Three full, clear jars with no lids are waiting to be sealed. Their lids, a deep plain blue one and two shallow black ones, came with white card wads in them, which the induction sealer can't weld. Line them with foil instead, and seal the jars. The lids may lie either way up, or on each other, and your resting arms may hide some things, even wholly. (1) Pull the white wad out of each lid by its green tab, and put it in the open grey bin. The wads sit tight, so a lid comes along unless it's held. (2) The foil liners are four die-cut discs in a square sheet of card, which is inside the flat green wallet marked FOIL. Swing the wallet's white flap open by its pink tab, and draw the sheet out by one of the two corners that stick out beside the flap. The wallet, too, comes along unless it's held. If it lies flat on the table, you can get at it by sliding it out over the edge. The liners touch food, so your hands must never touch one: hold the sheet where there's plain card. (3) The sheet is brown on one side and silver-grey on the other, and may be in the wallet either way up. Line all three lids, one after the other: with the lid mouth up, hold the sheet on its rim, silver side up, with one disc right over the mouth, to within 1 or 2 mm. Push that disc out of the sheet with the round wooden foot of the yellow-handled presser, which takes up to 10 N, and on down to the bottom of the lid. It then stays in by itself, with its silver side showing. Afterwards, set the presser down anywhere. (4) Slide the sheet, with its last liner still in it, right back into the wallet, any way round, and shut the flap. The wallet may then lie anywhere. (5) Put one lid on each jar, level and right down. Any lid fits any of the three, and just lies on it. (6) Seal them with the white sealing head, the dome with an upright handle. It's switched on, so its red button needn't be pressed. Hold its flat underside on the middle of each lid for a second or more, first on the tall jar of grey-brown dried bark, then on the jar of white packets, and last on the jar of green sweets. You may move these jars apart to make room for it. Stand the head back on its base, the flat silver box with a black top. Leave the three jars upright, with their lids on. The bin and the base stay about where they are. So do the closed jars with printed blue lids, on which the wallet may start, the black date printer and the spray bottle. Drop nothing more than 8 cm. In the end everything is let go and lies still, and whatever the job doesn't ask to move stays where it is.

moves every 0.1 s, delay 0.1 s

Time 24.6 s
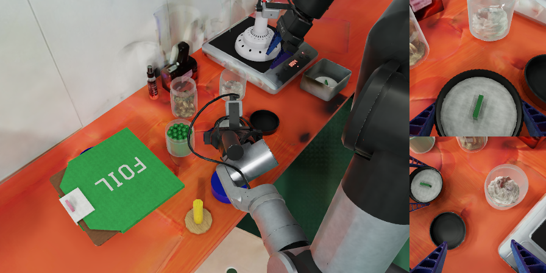C550 R544651440454588493510513599060e636586456 L520680413496544590600500504092e542631290

R486502476488530485478 L528467520516505500490
R485502477488530485490 L529466521516506500490
R486503477488531484500 L517479513509504501490
R486503476488531484500 L506495504
R487503477488531485500
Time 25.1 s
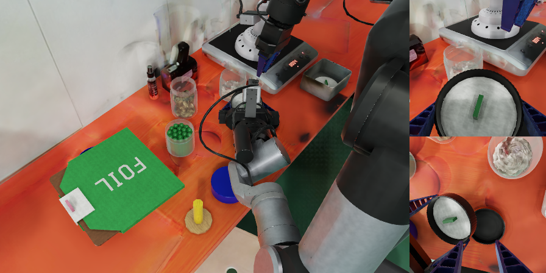C550 R538653428477597492567522571038e611595454 L530668420503526596600500497092e537630289

R487503477488531484500e463496494
R488503477488532484500e467491495
R487503479489532484500
R488504477488532484500
R487503476487532484500
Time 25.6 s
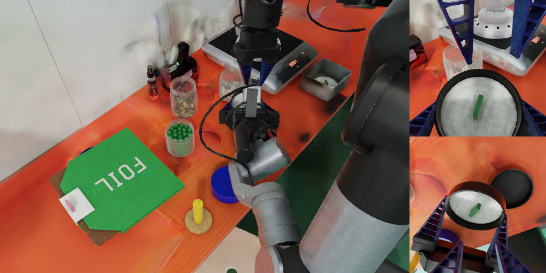C550 R532654415497597478598507516038e596595450 L530668420502526596600500497092e538630289

R492502487493518491500e489495497
R497501497498504498500e497492503
R500501502
hold
hold
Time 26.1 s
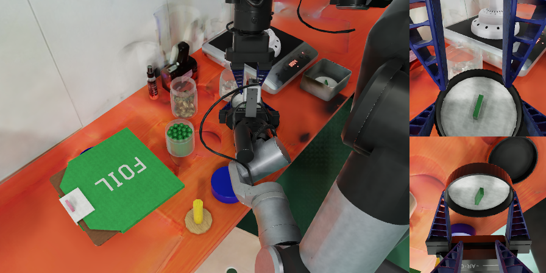C550 R530654412500596472600500501038e593595448 L530668420502526597600500497092e538630289

R501515505500517504491
R502529511500533508491
R508533511500521505494
R505526504499505502500
R500517504
R502514503
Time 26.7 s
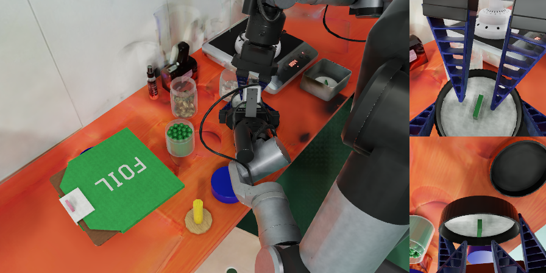C550 R530666416485595474596507472029e605601449 L530668420502526597600500497092e538630289

R500507501500500500472
R501503499500500499472
R500501499500500500484
hold
hold
